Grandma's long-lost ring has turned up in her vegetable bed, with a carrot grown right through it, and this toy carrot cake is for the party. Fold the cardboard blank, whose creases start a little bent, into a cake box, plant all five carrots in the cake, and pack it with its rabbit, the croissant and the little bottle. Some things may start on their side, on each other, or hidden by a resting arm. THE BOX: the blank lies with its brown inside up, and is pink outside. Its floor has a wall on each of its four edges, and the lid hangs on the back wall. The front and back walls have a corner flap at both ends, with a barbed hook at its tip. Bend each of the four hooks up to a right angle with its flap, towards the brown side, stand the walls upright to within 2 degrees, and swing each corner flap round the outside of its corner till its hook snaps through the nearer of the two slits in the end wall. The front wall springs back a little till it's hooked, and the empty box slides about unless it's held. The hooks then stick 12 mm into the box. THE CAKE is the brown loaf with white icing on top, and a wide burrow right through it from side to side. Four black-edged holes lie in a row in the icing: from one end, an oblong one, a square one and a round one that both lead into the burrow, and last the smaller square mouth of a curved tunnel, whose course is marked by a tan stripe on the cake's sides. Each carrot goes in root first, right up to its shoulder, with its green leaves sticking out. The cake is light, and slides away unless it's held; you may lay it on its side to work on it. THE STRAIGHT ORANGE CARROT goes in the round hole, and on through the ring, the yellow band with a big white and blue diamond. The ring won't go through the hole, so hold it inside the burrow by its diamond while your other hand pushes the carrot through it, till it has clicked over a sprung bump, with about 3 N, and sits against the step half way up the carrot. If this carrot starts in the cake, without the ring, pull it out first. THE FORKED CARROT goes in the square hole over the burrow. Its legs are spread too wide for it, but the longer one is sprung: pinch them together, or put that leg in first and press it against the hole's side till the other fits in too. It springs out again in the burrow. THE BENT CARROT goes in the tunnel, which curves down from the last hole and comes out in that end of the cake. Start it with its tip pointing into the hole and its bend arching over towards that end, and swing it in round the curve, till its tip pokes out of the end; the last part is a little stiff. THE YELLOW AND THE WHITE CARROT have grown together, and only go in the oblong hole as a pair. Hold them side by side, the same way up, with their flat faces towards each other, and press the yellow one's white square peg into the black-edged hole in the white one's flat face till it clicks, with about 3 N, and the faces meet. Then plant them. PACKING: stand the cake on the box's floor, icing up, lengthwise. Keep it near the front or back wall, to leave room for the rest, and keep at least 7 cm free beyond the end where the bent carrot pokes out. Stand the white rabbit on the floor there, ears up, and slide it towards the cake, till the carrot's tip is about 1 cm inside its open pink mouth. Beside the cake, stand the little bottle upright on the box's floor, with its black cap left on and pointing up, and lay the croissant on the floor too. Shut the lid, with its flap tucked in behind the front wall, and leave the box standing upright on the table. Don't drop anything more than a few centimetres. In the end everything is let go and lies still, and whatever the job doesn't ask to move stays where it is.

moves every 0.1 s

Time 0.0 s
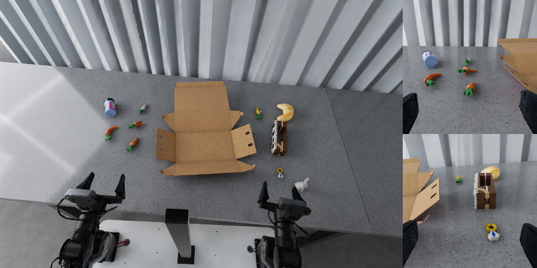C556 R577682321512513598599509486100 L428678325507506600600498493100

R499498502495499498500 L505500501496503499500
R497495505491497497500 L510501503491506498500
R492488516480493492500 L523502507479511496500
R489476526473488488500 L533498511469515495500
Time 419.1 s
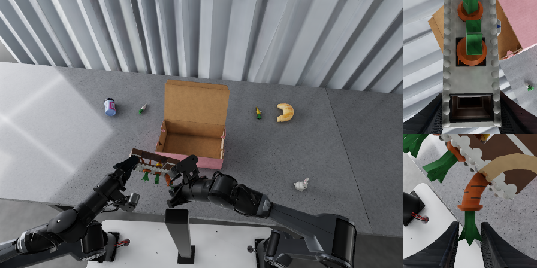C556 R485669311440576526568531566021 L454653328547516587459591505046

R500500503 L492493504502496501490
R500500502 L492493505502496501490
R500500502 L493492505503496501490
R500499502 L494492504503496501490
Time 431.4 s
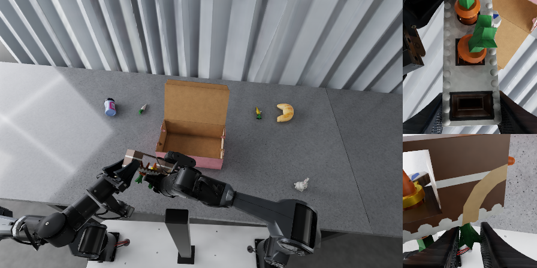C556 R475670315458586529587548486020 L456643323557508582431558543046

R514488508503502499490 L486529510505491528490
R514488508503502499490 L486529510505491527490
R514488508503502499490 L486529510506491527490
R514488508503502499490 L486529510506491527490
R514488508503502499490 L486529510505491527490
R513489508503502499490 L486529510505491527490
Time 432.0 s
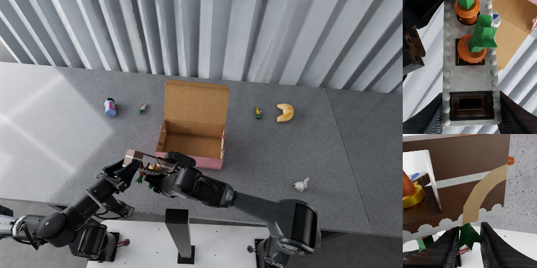C556 R475670315458586529587547486020 L456643323557509582431558542046

R513489508503502499490 L486529510506491527490
R512489508502502499490 L485530510506491527490
R512489508502502499490 L485530510505491527490
R512489508503502499490 L485530511505491526490
R512489508503502499490 L485531511504490525490
R512489508502502499490 L484532512502489522490
R512489508502502499490 L483533513501488519490
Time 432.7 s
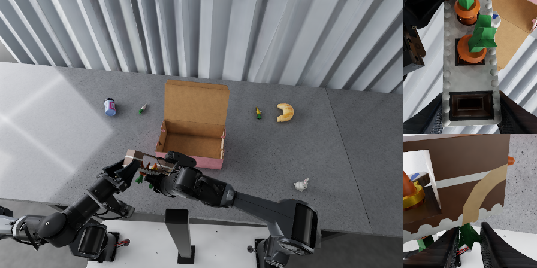C556 R476670315458586529587547486020 L457643323557509582431558542046

R512489508503502499490 L482534515499486516490
R511489507502502500490 L480535515497485513490
R510488507502502500490 L478535516496485511490
R508488506502502501490 L477535516495484510490
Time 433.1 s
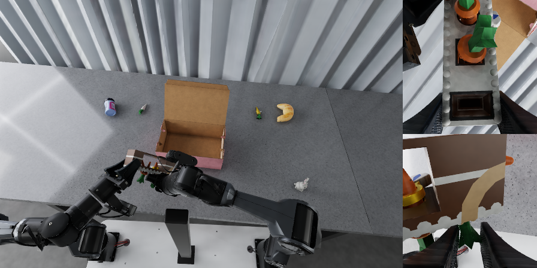C556 R477670316460587530588546486020 L456644324555509583433564537046

R507488505502502501490 L477535516495484509490
R507488504502502501490 L477534516495484508490
R506488503502502502490 L476533516495484508490
R505488502502502502490 L476532516495484508490
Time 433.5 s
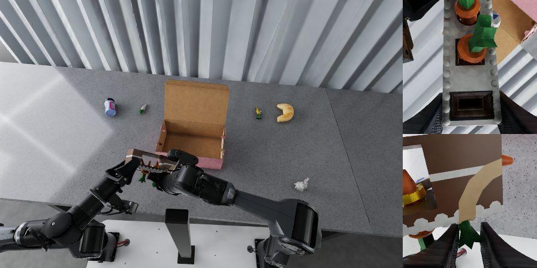C556 R478670317461587531588545486020 L455646325552510585438573529046

R504488501502501502490 L476531516495484509490
R503489500 L476531516495485509490
R502489499 L477530514497486512490
R502489498 L477529513497487514490
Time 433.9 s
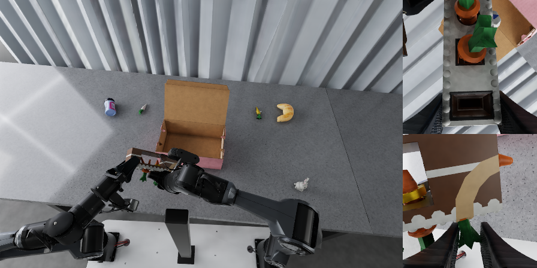C556 R479670318461587532588545486019 L455648326550511586443578524046

R501490497 L478528512498487515490
R501489497 L478527512499487516490
R501489497 L477527512499487516490
R500489497500501503490 L477526512499488516490
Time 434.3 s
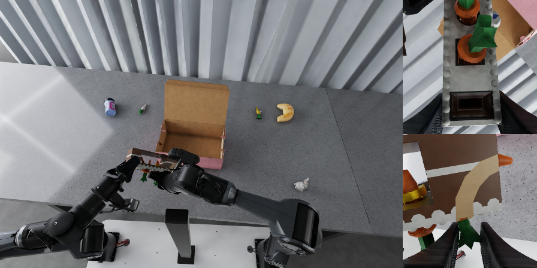C556 R479670318462587532589544486019 L455648326550511586443579523046

R500489497500501503490 L477526512499488516490
R500489497500501503490 L477526512499488516490
R500489497501500503490 L477526512499488516490
R500489497501500503490 L477526512500488517490
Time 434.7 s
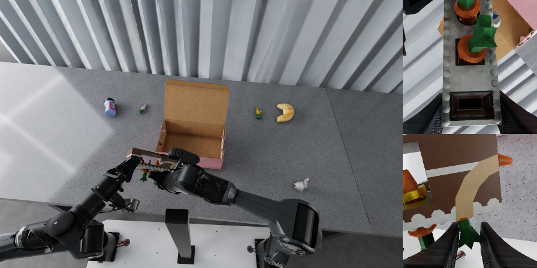C556 R479670318462587532589544486019 L455648327550511586443579523046

R500489497500501503490 L478526512500488517490
R500489497500501503490 L478526511499488517490
R500489497500500503490 L477526511499488516490
R500489497500500503490 L477526512500488517490
R500489497501500503490 L477526512500488517490
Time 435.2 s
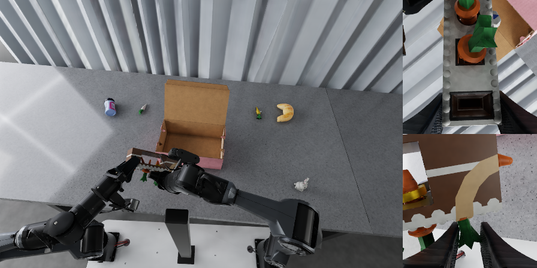C556 R479670318462587532589544486019 L455648326550511586443579523046

R500489497501500503490 L477526512500488517490
R500489497501501503490 L477526512500488517490
R500489497501501503490 L477526512500488517490
R500489497500500503490 L478526512500488517490
R500489497501500503490 L477526512500488517490
R500489497501500503490 L478525511499488516490
R500489497500501503490 L478525511499488516490
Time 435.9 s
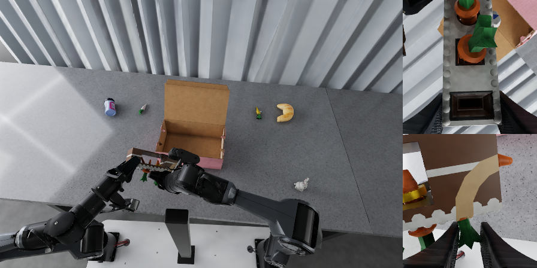C556 R479670318462587532589544486019 L455648327550511586443579523046

R500489497501500503490 L477524511499488516490
R500489497501500503490 L477524511500488516490
R499489497501500503490 L477524511500488516490
R500489497501500503514 L477524511499488516490
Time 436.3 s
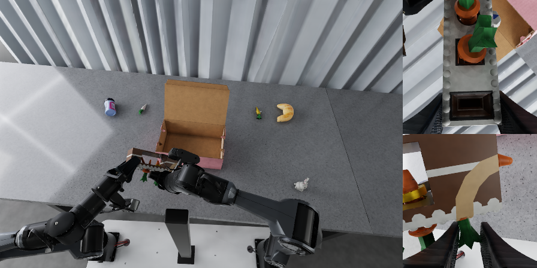C556 R479670318462587532589544486021 L455649327550511586442578523046

R500488497501500503513 L477524511499488516490
R499489497500500503509 L478523511499488515490
R499497497 L487508505500493505490
R499502497 L496498502
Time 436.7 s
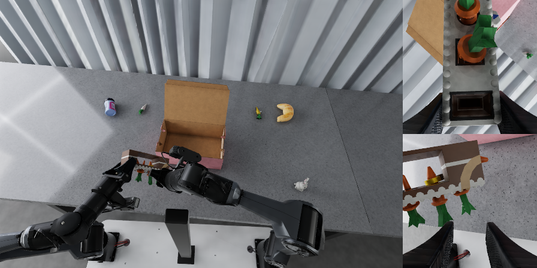C556 R479666318459585533587547487031 L449656329538520590429569515046

R499503497 L497496502
R500501496 L497496502
R500500496 L497496502
R505491493499500500500 L497496502
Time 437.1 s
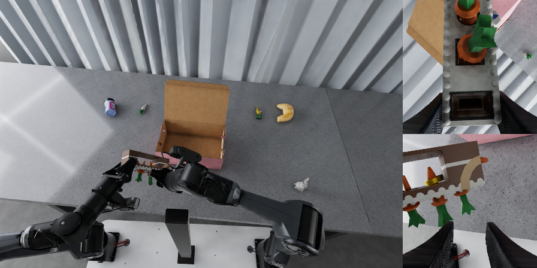C556 R480666318459585533587547486031 L449656329538520590429569515046

R509483489 L497496502
R508484489499500501500 L497496502
R505489490 L497496502
R501497493 L497496502
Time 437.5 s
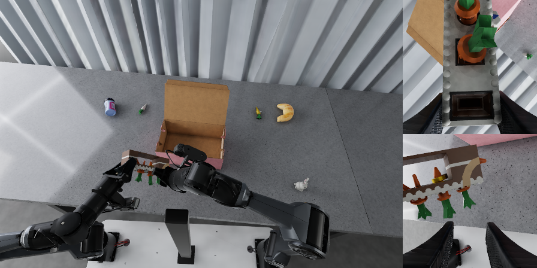C556 R482660316458584534586549486031 L449656329538520590429569515046

R499501494 L497496502
R498503495 L497496502
R497503495 L497496502
R497503495 L497496502
R497503495 L497496502
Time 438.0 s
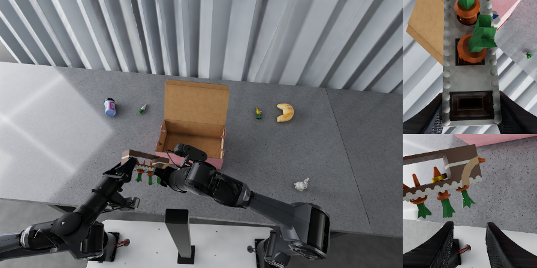C556 R483660316458584534586548486031 L449656329538519591429569515046

R497503495 L497496502
R497503495 L498497502
R497503495 L498497501
R498503495 L498497501
R498503497 L497497502
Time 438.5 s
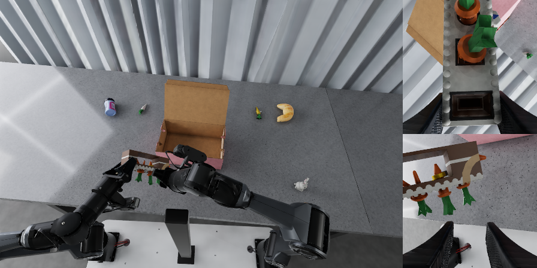C556 R482660315458584533586549486031 L449656329538519591429569515046

R499503498 L497497502
R499502499 L498497501
R499502499 L499497501
R499503499 L498497501
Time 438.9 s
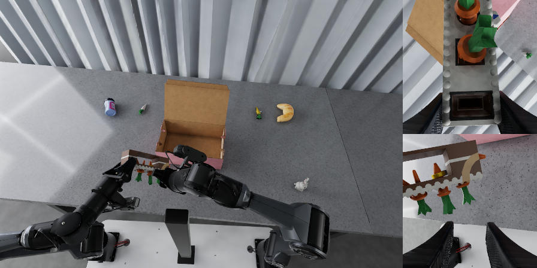C556 R482660315458584533586548486031 L449656329538519591429569514046

R499503499 L498497501
R499503499 L498497502
R499503499 L498497502
R499503499 L498497502
R499503499 L499497501
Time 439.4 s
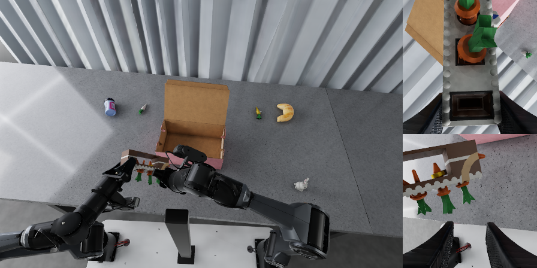C556 R482660315458584533586549486031 L449656330537519591429569514046

R499502499 L499497501
R499502499 L499497501
R499502500 L498497501
R499502500 L498497501
R500502500 L498497501
R505502503501497498500 L498485501
R511503505502493497500 L498474501
R526505511506485494500 L499464501497498500490
R538504516509478493500 L500460501492497500490
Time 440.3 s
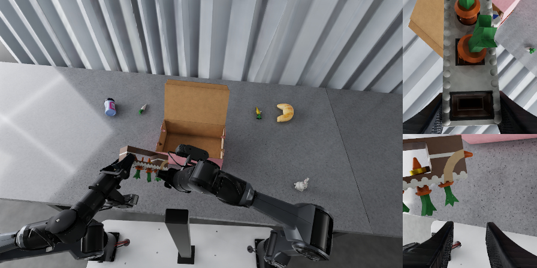C556 R487661316459586531590544496031 L449649330536521591429569512046

R545502517512472493500 L504488499478494500490
R546502515513468494500 L507518496467491500490
R544504511514467494500 L513540490458489497490
R541505507515467495500 L517547485455489494490
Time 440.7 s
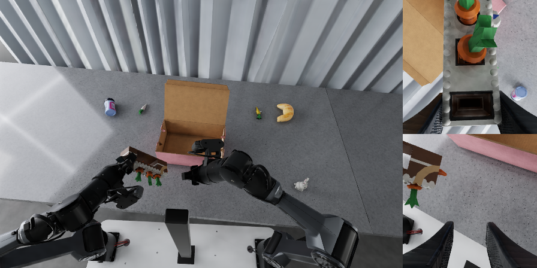C556 R504662321456586528588535532031 L450655329523555581427565477046

R537506503517468497500 L524543479456489488490
R535507501517469498500 L530539476457489483490
R531507499519470499500 L537533475459487478490
R527508498519471499500 L543528476460486474490
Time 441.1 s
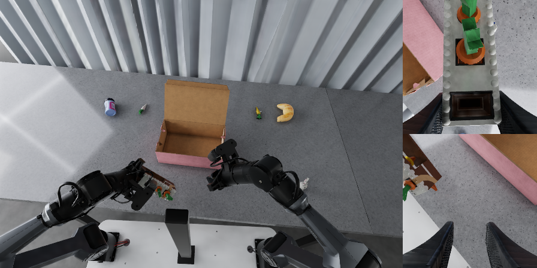C556 R517663320451582528572520567031 L456671323517585549441549436046

R514506499513480500500 L535514482473491479490
R502503500506490501500 L525500487487496484490
R495502501500497503500 L517492491496500489490
R494502501498500503500 L514490492498501490490
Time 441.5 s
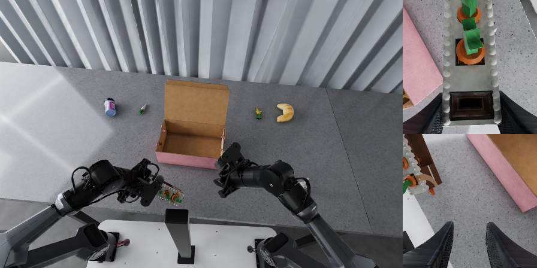C556 R521664320449580530562511578031 L460675320520591537449542425046

R494503501497500503500 L514491492498501490490
R493503501497501503500 L514491492498501491490
R493503501497501503500 L514491492498501491490
R493503501497501503500 L514491492498501491490
R493503500497500503500 L514491492499501491490
R493503500496500503500 L514491492499501491490
R493503500496501503500 L514491492498501490490
R493503500496501503500 L514491492498501490490
R493503500496501503500 L514491492499502491490
R493503500497501503500 L514491491499502491490
R493503500496501503500 L514491491499502491490
R493503500496501503500 L514491492499501491490
R493503500497500503500 L514491492499501491490
R493503500497500503500 L514491492499501491490
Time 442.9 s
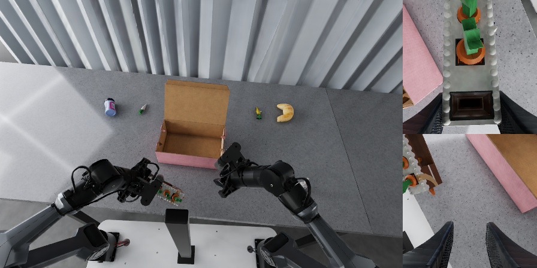C556 R521663320448580530562511578031 L460675321520591536450542424046

R493503500496501503500 L514491492499501491490
R493503501496501503500 L514491492499501491490
R493503500496501503500 L512492493499501491490
R493503500496501503500 L512492493499501491490
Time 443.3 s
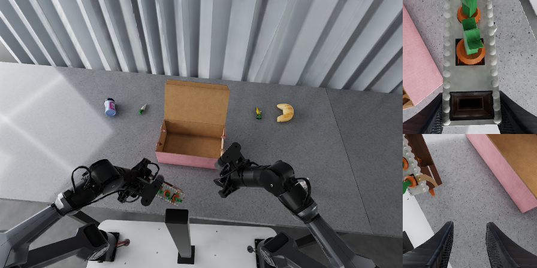C556 R521663320448580530562511578031 L460675320521591536450542424046

R493503500496501503500 L512492493499501492490
R493503500496501503500 L511492494499502492490
R493503500496501503500 L511492494500501492490
R504506499505492501500 L525497492487495485490
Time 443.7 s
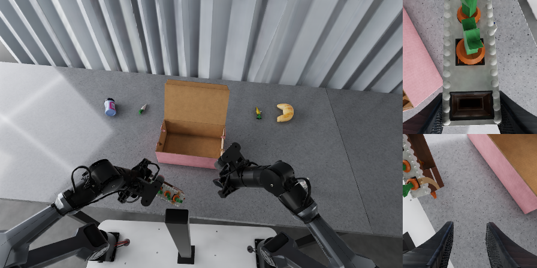C556 R521664320447580529561513578031 L461675320522591534451541423046

R514508499514484499500 L539502490474489477490
R520509497522478497500 L550500494467484471490
R520506495526476497500 L555496497465483467490
R516505495525480497500 L550491502471485468490
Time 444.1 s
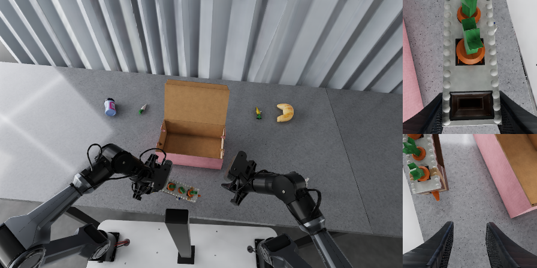C556 R527667318443575534543492590031 L471679320537593510474520406046

R512504496522483497500 L545486504476486470490
R506502498514489498500 L536502503484491476490
R502501499508493499500 L529519501489494480490
R498500499502497501500 L522524497493497485490
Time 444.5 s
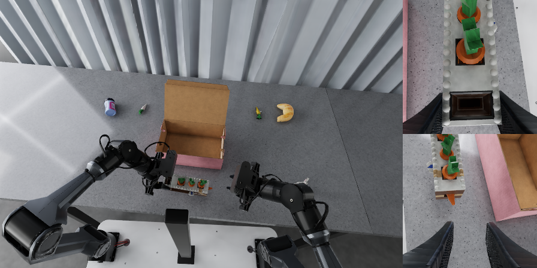C556 R530668317442571540531474592031 L478687324549587499486507401046

R497500499 L517522494495499488490
R497500499 L516506493497498488490
R497500499 L515493493497498488490
R496501498 L515485492497498489490
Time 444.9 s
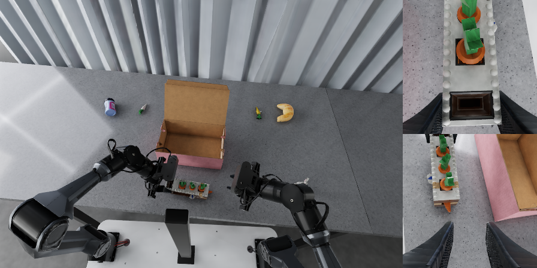C556 R531667318442571540531474591031 L479694324550587499485507401046

R496501498 L515483491496498489490
R496500498 L515484490496498489490
R496500498 L515484490496498489490
R496500498 L515484491496498489490
R496500498 L514484491496498490490
R496500498 L514484491496498490490
R496500498 L514483491496497489490
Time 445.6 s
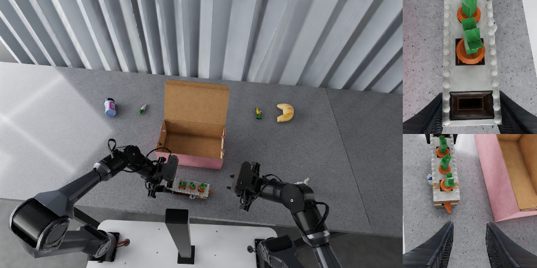C556 R530667318441570540531474591031 L479694324550587498485507401046

R497500498 L514483490496497490490
R498501498 L514483490497498490490
R499501499 L515483490496498489490
R499502499 L514483491497498489490
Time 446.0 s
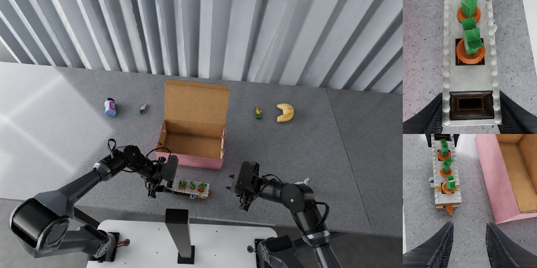C556 R530667317440570540531475592031 L479694324550587498485507401046

R499502499 L514483490497498490490
R500502499 L514483490496498490490
R500501499 L514483490496498490490
L514483490496498489490
L514483490496498489490
L514483490496498490490
L514483490496498490490
L515483490496498490490
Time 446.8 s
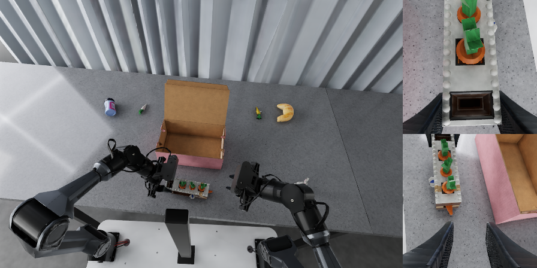C556 R530667317440570540531475592031 L479694324550587499485507401046

L515483490496498490490
L514483490496498489490
L514483490496498489490
L514483490496498490490
L515484489496498490490
L516485487495498489490
L516486487495498489490
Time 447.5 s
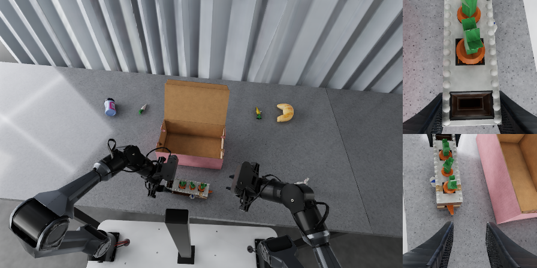C556 R530667317440570539531475592031 L479695324550586498485507401046

L516486487495498489490
L516485488495498490490
L515485489496498490490
L515485489496498490490
L515485489496498490490
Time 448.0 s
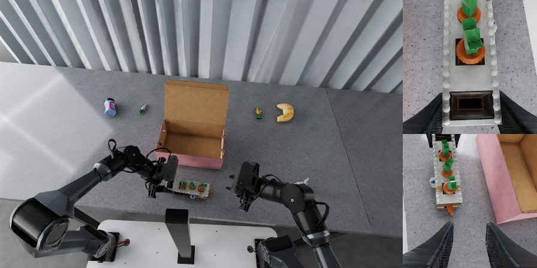C556 R530667317440570539531475592031 L479695324550586498486507401046

L515484488496498490490
L515484488495498490490
L514485489496498490490
L513485490496498490490
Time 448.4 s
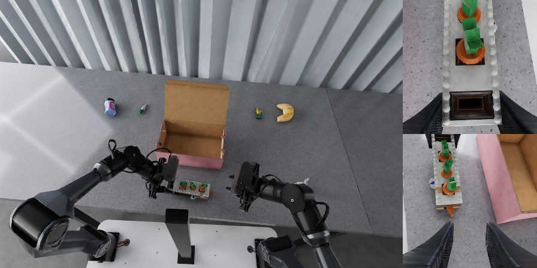C556 R530667317440570539531475592031 L480695323551586498486506401046

L513485491497498491490
L512485492497499491490
L512485492497499491490
L512485492497499491490
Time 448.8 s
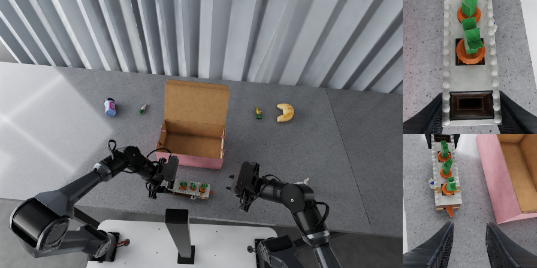C556 R530667317440570539531475592031 L480695323551586498486506401046

L512485492497498491490
L512485492497498491490
L511486493497498492490
L510488493497499493490
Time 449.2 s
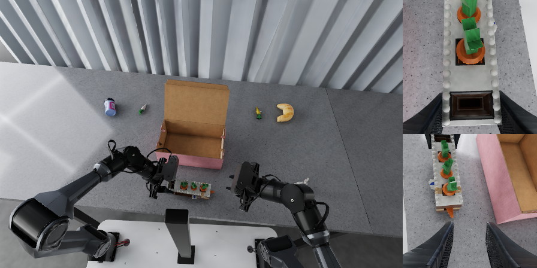C556 R530667317440570539531475592031 L481694323553585498486506401046

L510488493497499493490
L510488493498499493490
L510488493497499493490
L510488493497499493490
L509488493497498493490
L509488493497498493490
L509488493497498493490
L510488493497498493490
L510488493497499493490
L508490494498499494490
L507491494498499495490
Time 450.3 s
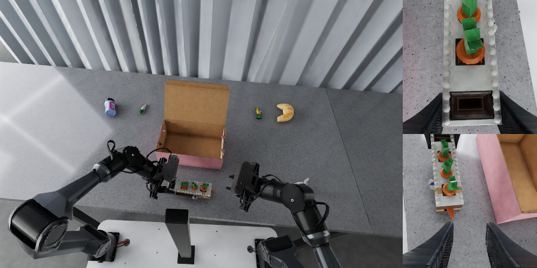C556 R530667317440570539531475592031 L481693323554584498487506401046

L507491494498499495490
L507492495498499495490
L507492495497499495490
L507492495497499495490
L507492495497499495490
L507492495498499495490
L507492495498499495490
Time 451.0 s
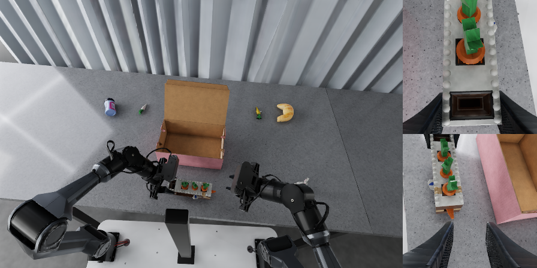C556 R530667317440570539531475592031 L482693322555583497487505401046

L506494496498499496490
L505495496498500497490
L504495496498500497490
L504495496498500497490
L504495496499500497490
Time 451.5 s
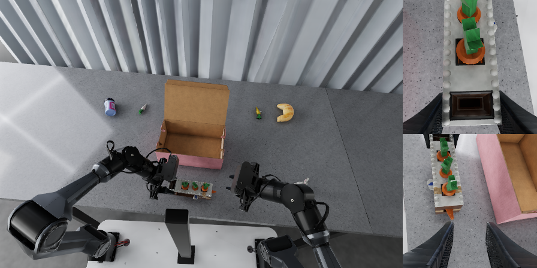C556 R530667317440570539531475592031 L482693322556583497487505401046

L505495497499500497490
L505495497499499497490
L504495497499499497490
L504495497499499497490
L504495498499499497490
L504495498499499497490
L504495498499499497490
L504495498499499497490
L504495497499499497490
L504496497499499497490
L503498498
